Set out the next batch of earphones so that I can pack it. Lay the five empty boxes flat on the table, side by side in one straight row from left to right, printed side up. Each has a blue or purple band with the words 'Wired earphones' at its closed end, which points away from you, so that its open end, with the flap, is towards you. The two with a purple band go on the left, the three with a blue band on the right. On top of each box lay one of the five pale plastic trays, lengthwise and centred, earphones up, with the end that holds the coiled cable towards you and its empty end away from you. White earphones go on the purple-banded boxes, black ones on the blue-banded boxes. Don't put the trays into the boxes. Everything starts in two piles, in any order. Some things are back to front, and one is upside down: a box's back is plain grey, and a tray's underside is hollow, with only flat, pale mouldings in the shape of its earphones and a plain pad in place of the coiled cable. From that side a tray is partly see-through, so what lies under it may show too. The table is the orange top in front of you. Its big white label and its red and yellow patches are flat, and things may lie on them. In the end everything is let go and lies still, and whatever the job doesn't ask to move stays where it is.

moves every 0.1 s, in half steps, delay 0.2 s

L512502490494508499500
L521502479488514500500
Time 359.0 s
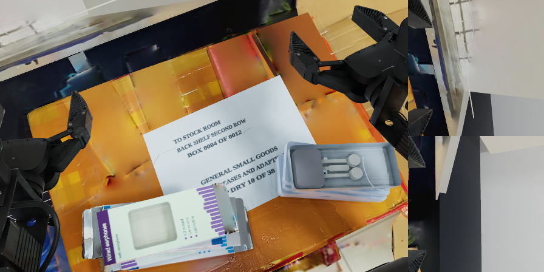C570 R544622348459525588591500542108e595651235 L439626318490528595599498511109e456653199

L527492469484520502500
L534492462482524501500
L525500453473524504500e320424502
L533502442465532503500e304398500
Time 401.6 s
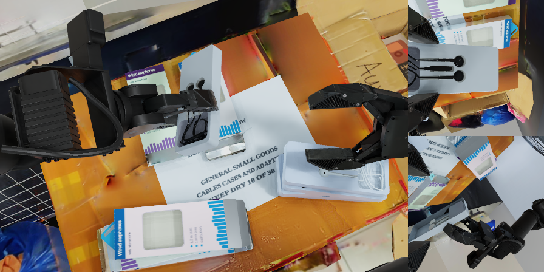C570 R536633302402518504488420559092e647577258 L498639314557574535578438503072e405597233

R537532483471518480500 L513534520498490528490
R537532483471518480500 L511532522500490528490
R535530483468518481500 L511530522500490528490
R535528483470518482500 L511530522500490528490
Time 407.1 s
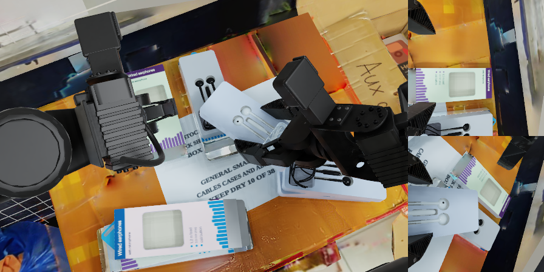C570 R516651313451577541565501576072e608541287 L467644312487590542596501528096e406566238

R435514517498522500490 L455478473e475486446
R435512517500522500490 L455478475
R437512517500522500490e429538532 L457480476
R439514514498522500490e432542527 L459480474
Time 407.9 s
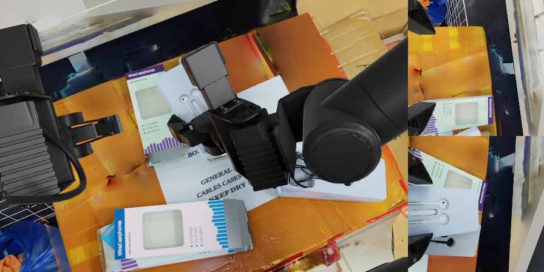C570 R493655323469577556588500548072e577553300 L449636302488590542596500527096e397566217

R450512513500522500490 L465482479
R454514512500518500490e456554508 L466484483
R460512512500514500490e469554508 L470484486
R473514502496510501490 L479488493
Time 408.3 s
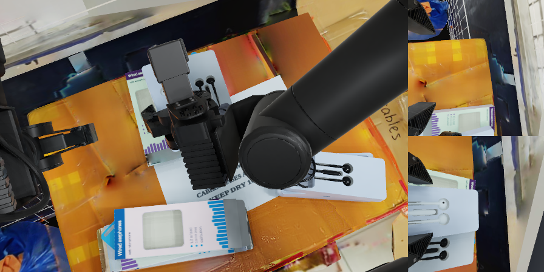C570 R484657328479576562594500533071e565560301 L442633297488590542596501527096e395567209

R478510501 L480488497
R481508505500504500490 L480490495
R481508505e492532503 L480490495
R486506502e499534504 L484492498
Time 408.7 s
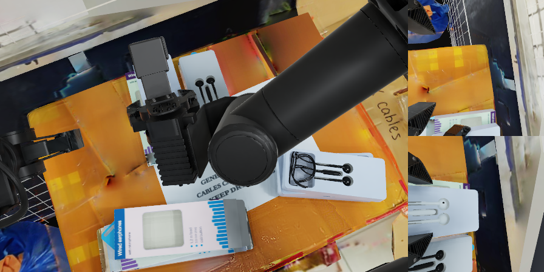C570 R480659329482577562596501527072e562567302 L438632295488590542596500527096e395568205

R490508501 L486492498
R488506502 L486492498
R485506504 L484492498
R488506502e498526502 L486492498
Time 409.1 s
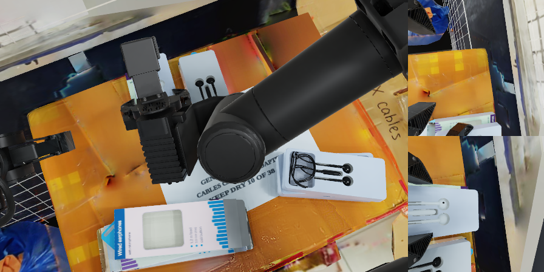C570 R477660330482577562596501527072e561571302 L436631294488590542596500527096e394569202

R492504499e502522502 L490494499
R498504498 L494496501
L496498501
L496498501
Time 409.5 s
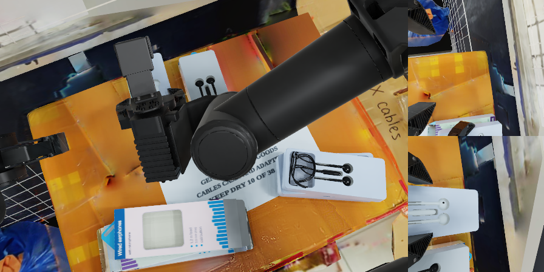C570 R475661330482577562596501527071e560574303 L435630294488590542596500527096e394570201

L496496501
L496496501
L495498503
L495498503
L496498501
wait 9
R500514498502502500490
R501526496504502501490
R501536492
R503532494e502536500
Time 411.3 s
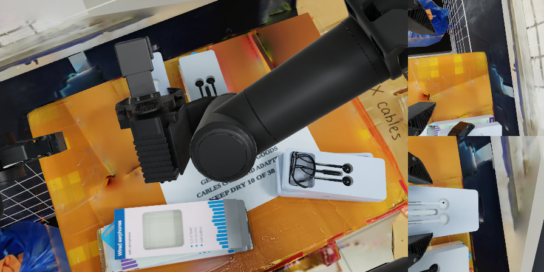C570 R475662330482576563596501526071e560575302 L434630294488590542596501527096e394570201

R501520496502498500514e508532501
R503514496500500500507
R503504496498500500505
R500496498
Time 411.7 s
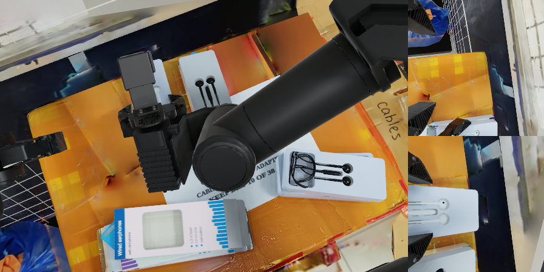C570 R475666330482575564596500527077e559580302 L434630294488590542596501527096e394570201

R500486500
R498476500e512500502
R501470494500496500500e518496505
R502474484498492502500
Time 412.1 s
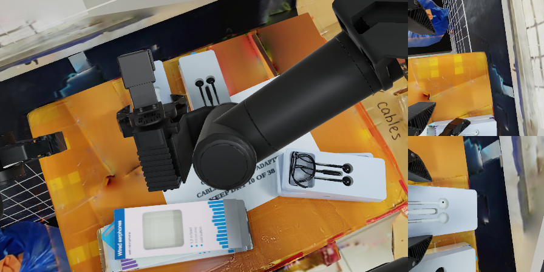C570 R476664330483575564596500527078e561579303 L434630294488590542596501527096e394570201

R504478470496484499505
R506480458494478499505
R510484447492470497509
R512488441491466495507
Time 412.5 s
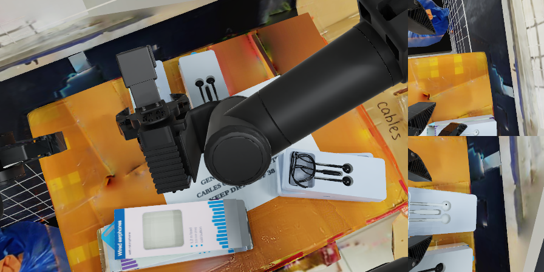C570 R476659324476577559593500537081e566576304 L434630294488590542596501527096e394570201

R512490441491464495510
R512490441493464495507
R514490443493466495510
R514492443491466495507
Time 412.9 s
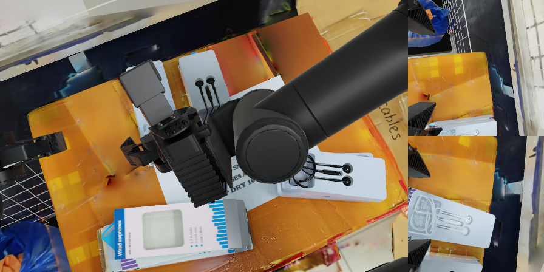C570 R478657312465582546580500560091e574569304 L434630294488590542596501527096e394570201

R514492447493464493509
R514490447495464491506
R511490449495466491500
R511490449495466493500e511478495
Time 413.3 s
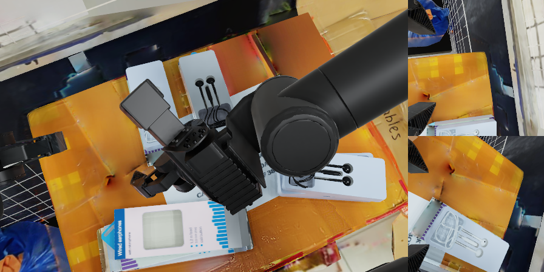C570 R481656299460586531561500579100e579563303 L434630294488590542596501527096e394570201

R511490451495464491500e507480495
R509492451495464491500
R506490456497466492500
R508492457497464492500
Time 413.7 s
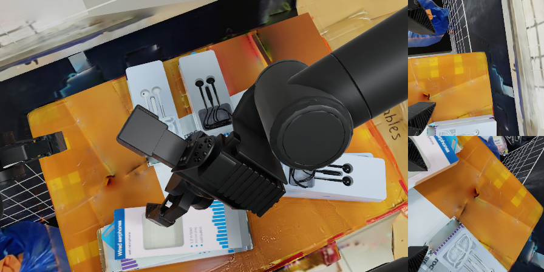C570 R484655288459590516539501592101e579558302 L434630294488590542596501527096e394570201

R506492460499464492500
R508492461499466490500
R505492462499466490500
R505494468501470492500
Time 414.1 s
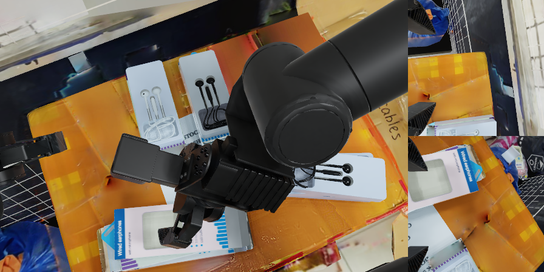C570 R486654279464593504514501599101e577554301 L434630294488590542596501527096e394570201

R503496480503480496500
R503496482501486496500
R503498480499488496500
R500498484500490498500
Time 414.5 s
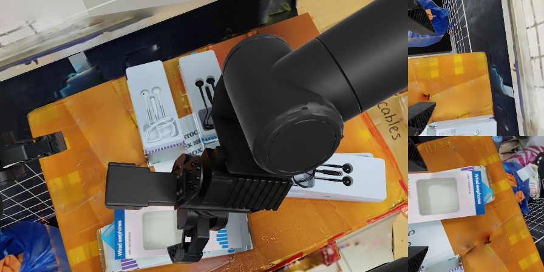C570 R487653274467595499498501600101e573551299 L434630294488590542596501527096e394570201

R502500488500494498500
R504500484
R505498482500496500500
R503498482
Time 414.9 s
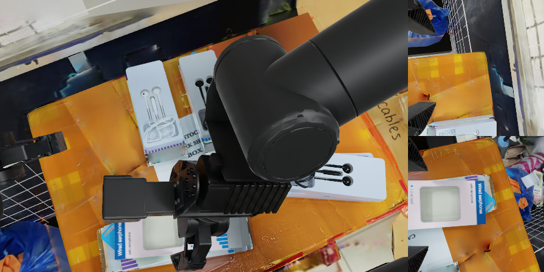C570 R488652272469595497493501600101e572550299 L434630294488590542596501527096e394570201

R499498490
R501500494
Re499510504
Re499510504
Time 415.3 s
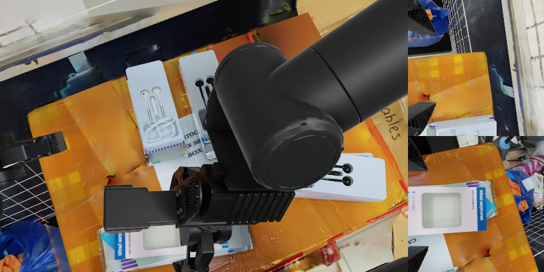C570 R488652270469595497492500600101e572550299 L434630294488590542596501527096e394570201

R501502496
hold
hold
hold
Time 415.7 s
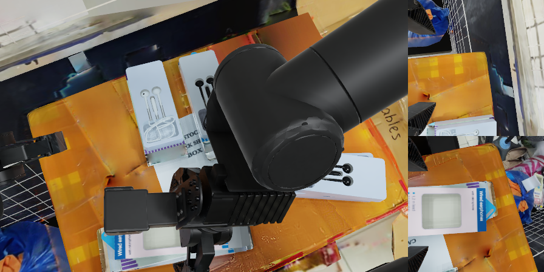C570 R488652269469595497492500600101e571552300 L434630294488590542596501527096e394570201

hold
R496520499
R492538499
R493548495
R493544495
R494530497500500498474
R498518498500500498474
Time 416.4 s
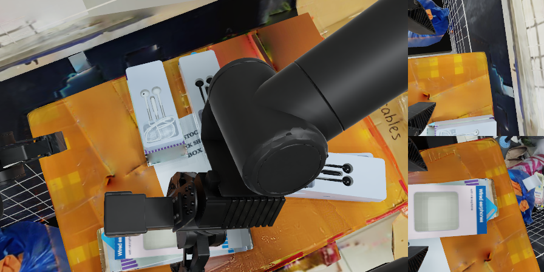C570 R486660269468595497492500600101e569555301 L434630294488590542596501527096e394570201

R498508500500498500460e499518506
R500504500500498500460e503516505
R500504500500500500460
R500504500500500500460
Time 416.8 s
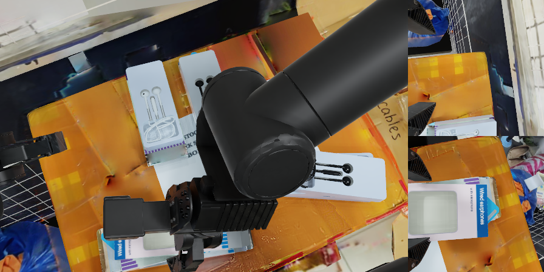C570 R486662269469595497491500600080e567558301 L434630294488590542596501527096e394570201

R500502500500500500460
hold
R500500500
R500488500
R502476500
R506464513500506500490
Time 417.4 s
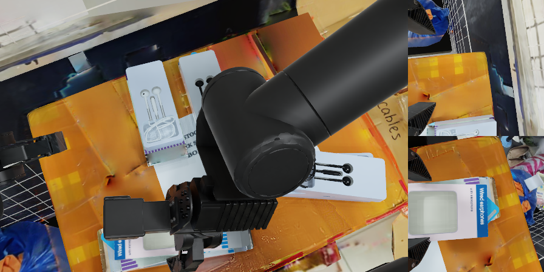C570 R486661269469595497492501600080e568558301 L434630294488590542596501527096e394570201

R511458522500510500490
R518462543502518500490e543486498
R527468554502524500490e553490499
R532478559500528502490
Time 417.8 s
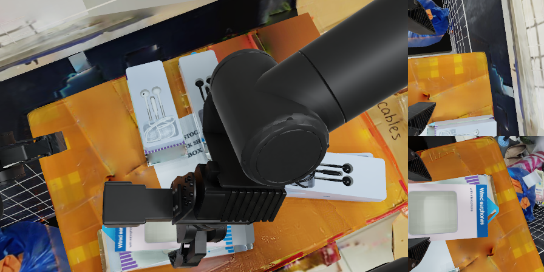C570 R488654273469595499499501600080e573555301 L434630294488590542596501527096e394570201

R533484563502528500490
R524494542500518500490
R522496544500520500490
R530496555500526500490
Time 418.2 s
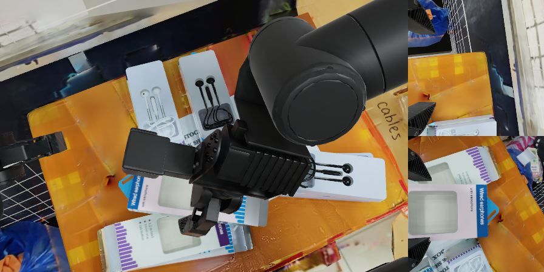C570 R494651284469595505517501599080e583554300 L434630294488590542596501527096e394570201

R522496542502518500490
R522498542500520500490
R529500553500526500490
R535502566502532500490
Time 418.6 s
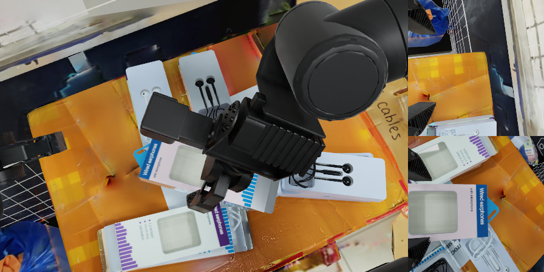C570 R499650292471595509531501595080e590554300 L434630294488590542596501527096e394570201

R536502562500532500490
R536504562500532500490
R535504564500532500490
R534508557500530500490
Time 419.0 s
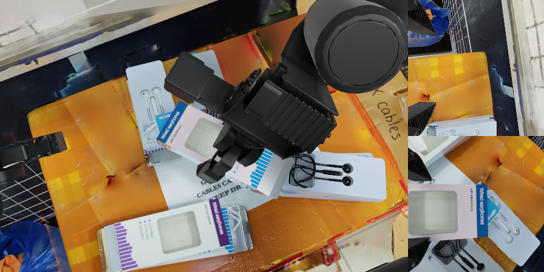C570 R506650305473595516552500585080e596555299 L434630294488590542596501527096e394570201

R532508559500532500490
R533512553500532500490
R533514553500532500490
R531516549498530500490e508502497
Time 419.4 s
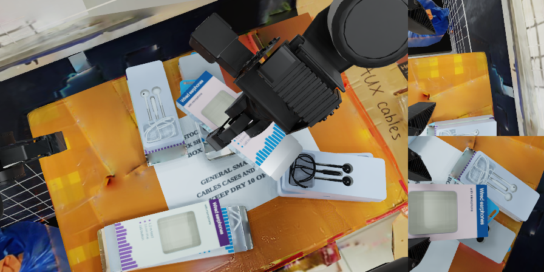C570 R512652317477595522570500571080e601557298 L434630294488590542596501527096e394570201

R529514551500530498490e506502499
R529512551500532498490
R528516544500532500490
R528520542500530500490
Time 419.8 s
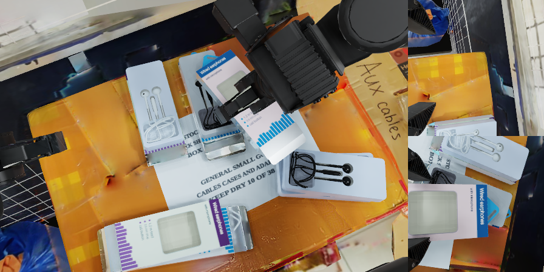C570 R518654328483595526584500553080e603559298 L434630294488590542596501527096e394570201

R525520538498530500490
R523518538500526500490
R520516531500520500490
R516512518500512500490
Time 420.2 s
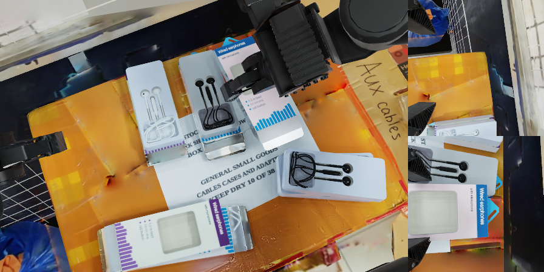C570 R523657336489595529594501535080e603561298 L434630294488590542596501527096e394570201

R512512516500506500490
R510512518500504498490
R510510516500504498490
R507508509
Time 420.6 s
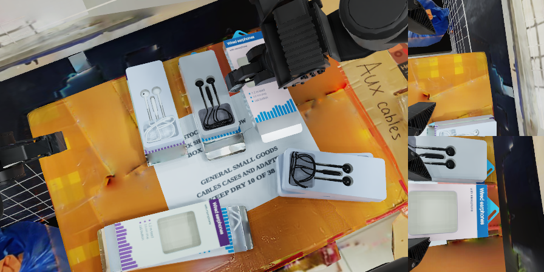C570 R526660340491595529596501528080e604562298 L434630294488590542596501527096e394570201

R507508509
R506510511
R506510511
R505510509
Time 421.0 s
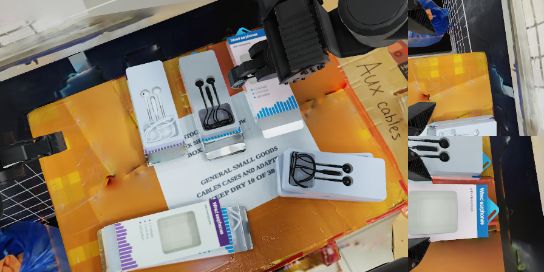C570 R527661342491595529596500527080e603563298 L434630294488590542596501527096e394570201

R503506505
hold
hold
hold
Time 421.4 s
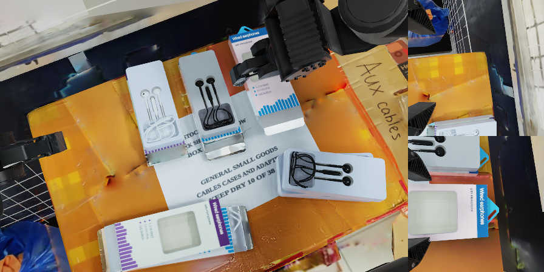C570 R528662343491595529596500527080e603564299 L434630294488590542596501527096e394570201

R500524498502502500490 L511504495498506500500
R500544498 L519510493498512500500
R501556490500500500490 L528516488498520500500
R499554494 L535520481498524500500
R499538494500498500507 L540522477498526500500
R501522496 L540524477496528499500
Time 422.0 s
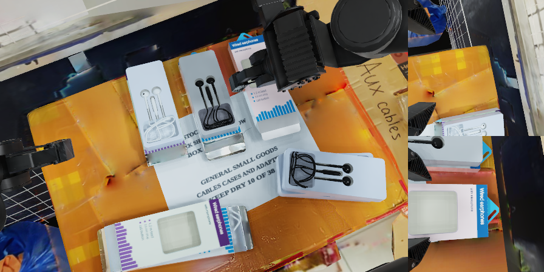C570 R528671343491595531596500527080e602567300 L439632292493590542599501516096e394570201

R500506500502500500514 L540524477496528499505
R500502500500500500507 L540524477498526502505
R500490498 L540522477498526502505
R500478500 L540522477496528499500
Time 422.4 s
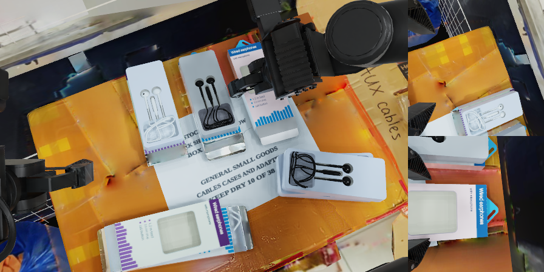C570 R528674343491594531596500527087e602569300 L446636288500591542600501497099e394570202

R500464502 L538522477496528499500
R500454500 L537520479498528502500
R506456489500492500500 L539520479498528502500
R509460479498486500500 L540520477496528501500
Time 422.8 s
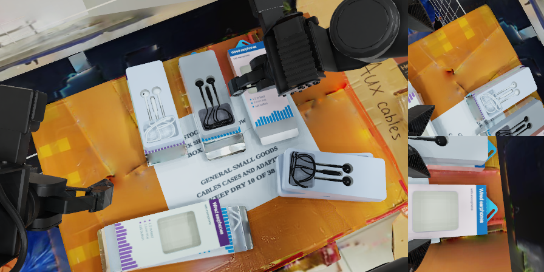C570 R528668342491595531596500527088e604566299 L453641285508592539598501478102e395570204

R519472464494478499500 L538520477496528501500
R525480455494472499500 L535520479498528502500
R531484452494470497500 L535518479498528502500
R529486450492470497500 L535518479498528502500
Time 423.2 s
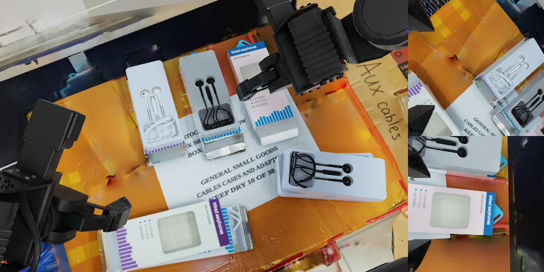C570 R532663335488596526591500542088e609563296 L460644281514592535592501460102e395569208

R529486452493468495505 L533518479498528502500e503508523
R529488450493468495505 L533518479496528501500e503510523
R527488451495468495506 L535518479496528499500
R527488453495468495500 L533518481498528500500
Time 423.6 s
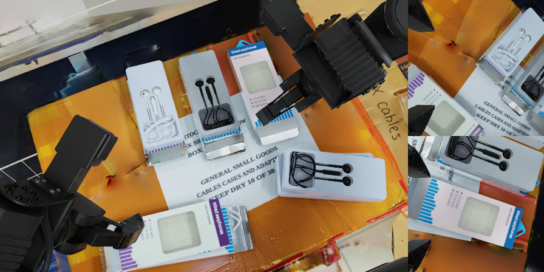C570 R538661324486598516578501562090e615561292 L466648278520593530582501443102e396569212

R527488453495468493500 L531518478498528502500
R524486457495470493500 L531516478498528502500
R522486457495468493500 L531516480498528502500
R522486459497468493500 L529516480498528502500
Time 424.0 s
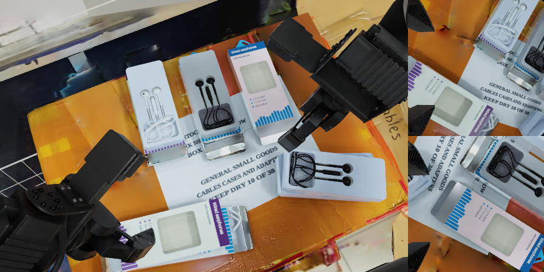C570 R544659314488599508562501579093e618559290 L471651275525594525570501429102e397570217

R522488459497468493500 L529514480498528502500
R520490460497468493500 L527514480498528502500
R520490462497468493500 L527514482498528502500
R519488464497468492500 L525514481498528502500
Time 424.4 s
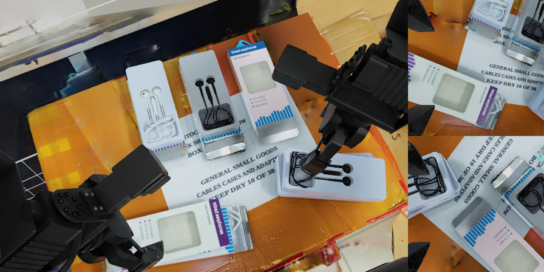C570 R549657305492600503541501591093e619557289 L476654272528594519555501417102e398570222

R517490466499470492500e494484497 L523512481500528502500
R512492471499474494500 L521510483500524502500
R511494481501482496500 L516508486498516502500
R506494487500490498500 L514506488498514502500
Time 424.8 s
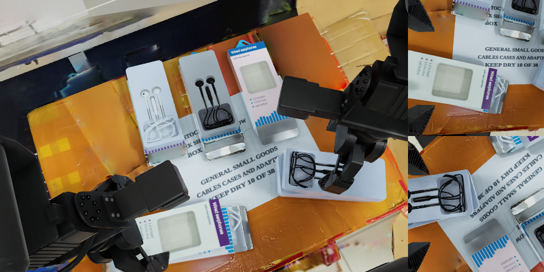C570 R554656298498600499521501598093e619556288 L481656270529595514539501408102e399570226

R506494485500492498500 L512506490500514502500
R506494485500492498500e501482492 L512506490500514502500
R506496489e501480492 L510506489498512500500
R507496493 L508506489498510500500
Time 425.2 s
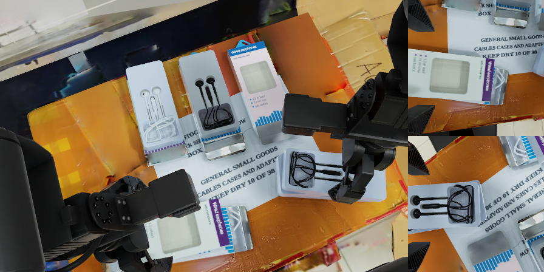C570 R555655294499600499515501599093e619555288 L482657269529595511532501405102e401570229

R505496491 L510506487498510500500
R506496487500498500500 L512506488498510500500
R503498490 L510504489500508500500
R503500496 L505502491
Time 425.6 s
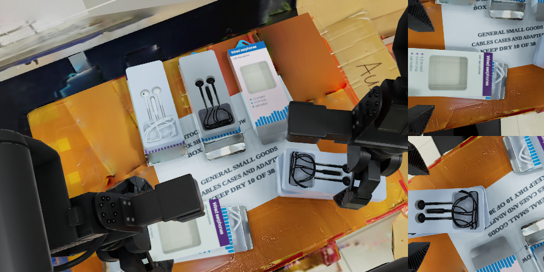C570 R556655292500600499514501599093e619553287 L484658269530595509526501403102e401570230

L505502491
Re499490496 L503502492
Re499490496 L503502492
L503502492
